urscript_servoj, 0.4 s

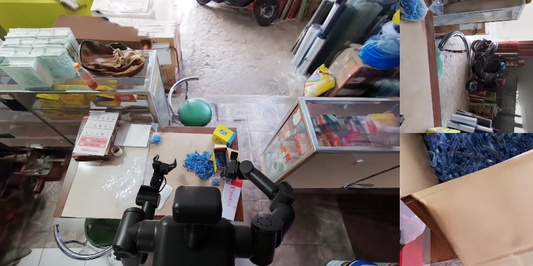R joints -39 -39 68 -80 -127 37 -64, 388 -192 25, 0 1 -100, -20 -98 -1, 61. L joints 20 9 -2 -107 7 10 -5, 466 210 160, 95 -18 -24, -18 -98 4, 107. Camera -13 -4 1361, 48 1 -88, 5 -100 2
servoj([-0.6831, -0.6849, 1.1814, -1.3941, -2.2247, 0.6384, -1.1171]) # right
rq_move(109) # right
servoj([0.3411, 0.1514, -0.0405, -1.8692, 0.1299, 0.1669, -0.0952]) # left
rq_move(0) # left

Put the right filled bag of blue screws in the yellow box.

servoj([-0.6867, -0.7317, 1.1542, -1.4922, -2.2883, 0.6278, -1.1957]) # right
rq_move(206) # right
